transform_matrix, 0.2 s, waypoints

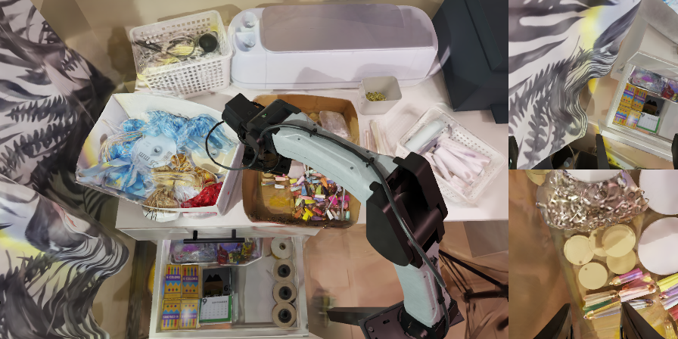R 425 -154 65, 13 -10 -99, -58 -82 1, 31. L 275 361 316, 48 1 -88, 3 -100 0, 98. Camera 147 -10 776, 36 -14 -92, -36 -93 0
right matrix: 0.804 -0.579 0.134 0.425 -0.570 -0.815 -0.103 -0.154 0.169 0.007 -0.986 0.065; gripper: 0.031
left matrix: 0.878 0.030 0.477 0.275 0.028 -1.000 0.011 0.361 0.477 0.004 -0.879 0.316; gripper: 0.098

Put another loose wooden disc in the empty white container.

right matrix: 0.790 -0.593 0.155 0.428 -0.580 -0.805 -0.123 -0.151 0.198 0.007 -0.980 0.055
left matrix: 0.878 0.029 0.478 0.275 0.028 -1.000 0.011 0.361 0.478 0.004 -0.879 0.316
